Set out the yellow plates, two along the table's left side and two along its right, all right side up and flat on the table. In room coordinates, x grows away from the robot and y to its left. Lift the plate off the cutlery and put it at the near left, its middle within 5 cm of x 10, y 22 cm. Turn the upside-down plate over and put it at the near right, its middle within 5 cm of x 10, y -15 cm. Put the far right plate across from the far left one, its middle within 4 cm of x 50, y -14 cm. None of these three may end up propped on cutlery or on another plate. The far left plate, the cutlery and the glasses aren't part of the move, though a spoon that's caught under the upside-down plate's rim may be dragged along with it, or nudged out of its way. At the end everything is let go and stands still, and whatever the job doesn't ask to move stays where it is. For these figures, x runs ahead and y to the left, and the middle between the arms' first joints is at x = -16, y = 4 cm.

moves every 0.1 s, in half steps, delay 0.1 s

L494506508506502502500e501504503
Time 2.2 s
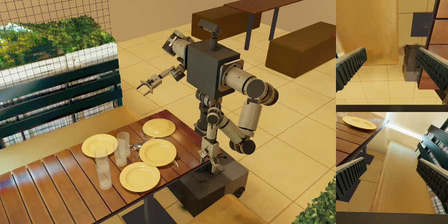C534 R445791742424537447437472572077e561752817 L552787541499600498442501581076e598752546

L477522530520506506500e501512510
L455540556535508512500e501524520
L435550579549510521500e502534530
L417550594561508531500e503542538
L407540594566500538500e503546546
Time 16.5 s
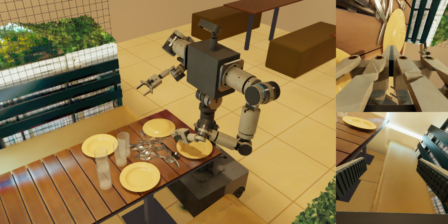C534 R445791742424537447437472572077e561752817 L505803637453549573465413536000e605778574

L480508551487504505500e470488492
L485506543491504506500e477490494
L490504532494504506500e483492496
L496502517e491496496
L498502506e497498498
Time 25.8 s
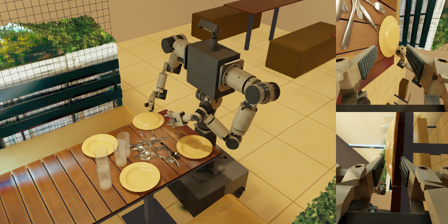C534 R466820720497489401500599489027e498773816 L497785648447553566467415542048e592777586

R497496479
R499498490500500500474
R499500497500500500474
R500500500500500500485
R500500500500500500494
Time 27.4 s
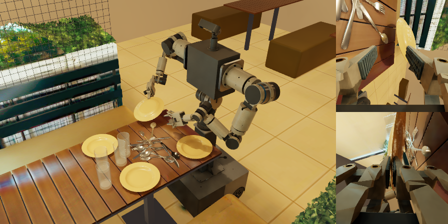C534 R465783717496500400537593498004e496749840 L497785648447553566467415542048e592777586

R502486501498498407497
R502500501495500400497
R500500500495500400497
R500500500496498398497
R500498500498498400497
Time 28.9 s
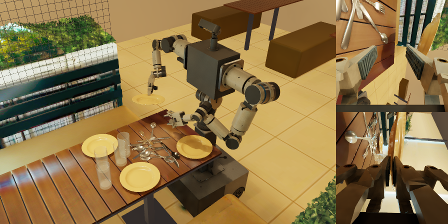C534 R466781717496500400499400500004e478736840 L497785648447553566467415542048e592777586

hold
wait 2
R548564501514488500497e503514495
R646678512541466504497e510544485
R667690524545462504497e512548482
R585588517521480502497e507522490
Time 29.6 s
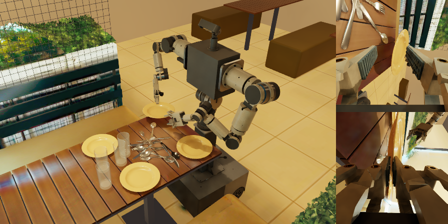C534 R489809720515523404504403477004e479740839 L497785648447553566467415542048e592777586

R515514503
hold
hold
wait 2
R502512501
R502524501
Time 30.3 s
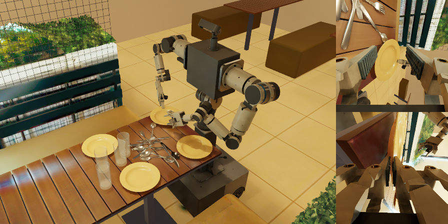C534 R491812720517524404505403476004e479743838 L497785648447553566467415542048e592777586

R501516498
R501508498
R500510500
R500506500501500498514
R500502500501500498512
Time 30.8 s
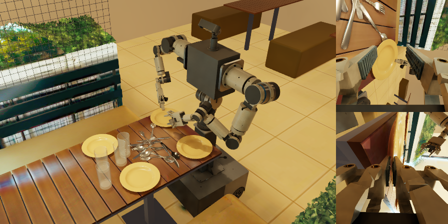C534 R491815720517525405504403476005e479745836 L497785648447553566467415542048e592777586

R500500500500500500510
hold
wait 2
R497498512
R494496523
R497494527
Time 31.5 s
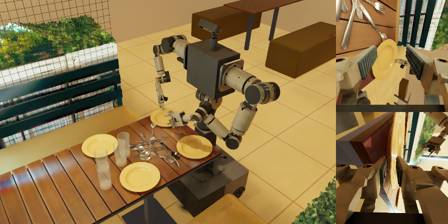C534 R491815722517524404504403476015e479744837 L497785648447553566467415542048e592777586

R497494527
R495494528
R495494528
R494462530
R494430530
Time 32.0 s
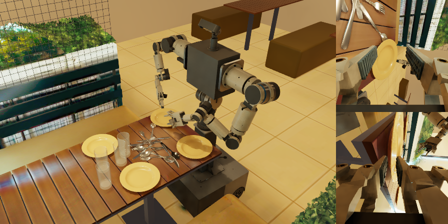C534 R490810730517524404504403476015e478737840 L497785648447553566467415542048e592777586

R474432492500500500485
R452444453500500500485
R445444439499500502493
R446444437
R446444437
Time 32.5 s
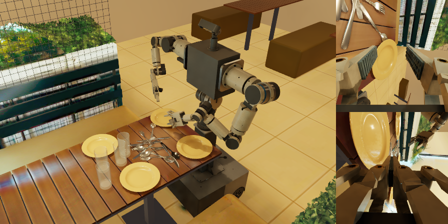C534 R479794720517525405504403476000e475729841 L497785648447553566467415542048e592777586

R445444439
R469466464
R493490493
hold
hold
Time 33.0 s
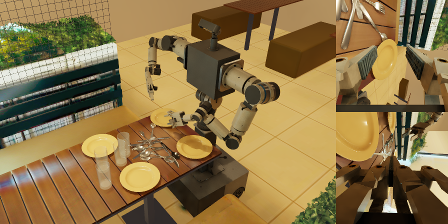C534 R472787712517524404504403476000e471731839 L497785648447553566467415542048e592777586

hold
R493504496502502501500e499504497
R476514486502504504500e496516492
R453526473502508508500e492534483
R426536460503512509500e489548471
R404542445504514512500e485560458
R382542432504518515500e480570443
